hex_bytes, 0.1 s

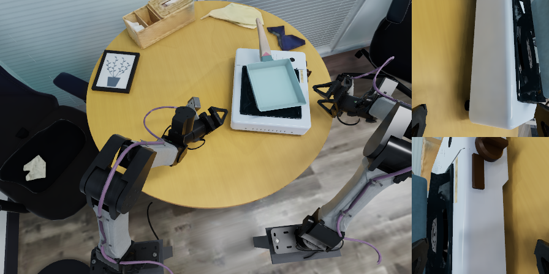R 398 734 484, -64 44 63, 51 86 -9, 90. L 28 742 399, 67 41 62, 52 -85 0, 90. Camera 813, -1 92 40, 100 1 0

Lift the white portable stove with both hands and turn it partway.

800800800800800800000800800800800800800000
